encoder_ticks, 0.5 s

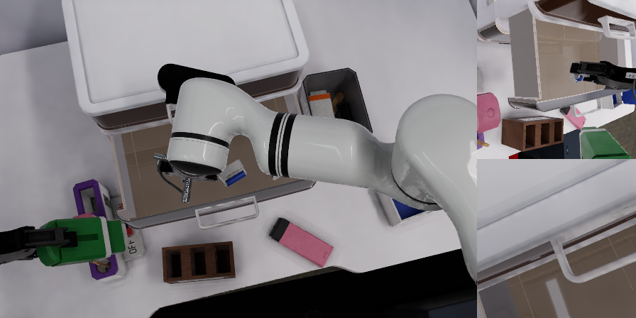R joints 92 109 -143 -47 78 68 88, 375 63 194, 17 10 -98, -33 -93 -15, 45. L joints -21 -60 95 78 -120 -92 -4, 279 231 336, -1 -71 -71, -1 -71 71, 33. Camera 159 27 978, 27 -6 -96, -21 -98 0
3098,3291,425,1512,2935,2825,3051,45,1809,1371,3126,2930,686,1004,1998,33

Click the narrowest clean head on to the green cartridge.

3124,3244,446,1467,2955,2870,3069,0,1809,1371,3126,2930,686,1004,1998,0
